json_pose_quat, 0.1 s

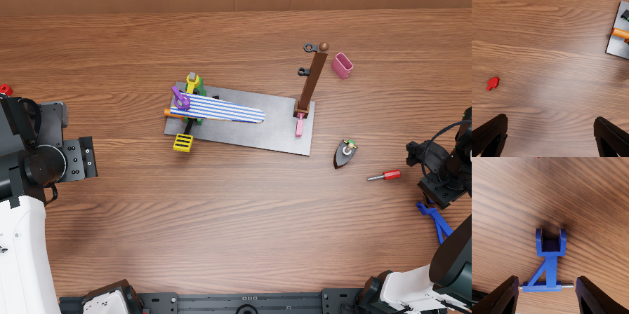R 216 -405 81, -18 -12 -98, 52 -86 2, 48. L 270 322 233, 45 5 -89, 10 -99 0, 69. Camera 27 32 912, 33 -1 -95, -2 -100 0
{"right": {"position": [0.216, -0.405, 0.081], "rotation": [0.036, 0.958, 0.265, -0.102], "gripper": 0.048}, "left": {"position": [0.270, 0.322, 0.233], "rotation": [0.014, -0.971, -0.050, -0.233], "gripper": 0.069}}

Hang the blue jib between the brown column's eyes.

{"right": {"position": [0.214, -0.407, 0.077], "rotation": [0.032, 0.955, 0.274, -0.110]}, "left": {"rotation": [0.013, -0.971, -0.049, -0.232], "gripper": 0.070}}
